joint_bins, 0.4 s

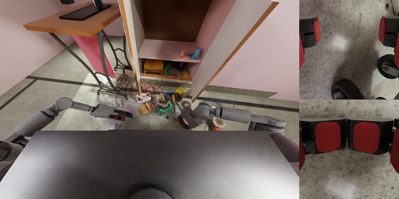R joints 138 -57 -2 89 53 -67 -53, 407 -359 -9, -1 0 -100, -89 -46 1, 0. L joints -89 -49 115 -109 -73 65 -23, 427 223 158, 6 -69 -73, -6 -73 68, 106. Torso joints 10. Base. Camera 139 1 931, 54 0 -84, 0 -100 0

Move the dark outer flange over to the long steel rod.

135 134 134 145 133 114 131 96 128 128 128 128 128 128 128 255 128 128 128 128
